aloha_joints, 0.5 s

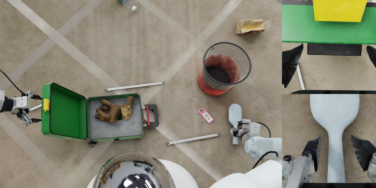R joints 0 23 -112 77 118 20 3, 295 -552 34, 44 -9 -89, -19 -98 0, 44. L joints -46 -20 109 -72 -50 -23 67, 418 383 329, 0 -62 -78, -100 0 0, 92. Camera 99 -10 1425, 30 -3 -95, -10 -99 0
[-0.808, -0.348, 1.896, -1.253, -0.878, -0.394, 1.167, 1.00, 0.006, 0.408, -1.960, 1.337, 2.055, 0.344, 0.052, 0.48]

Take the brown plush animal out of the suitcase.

[-0.808, -0.348, 1.896, -1.253, -0.878, -0.394, 1.167, 1.00, 0.110, 0.313, -1.979, 1.437, 1.976, 0.290, 0.095, 0.50]
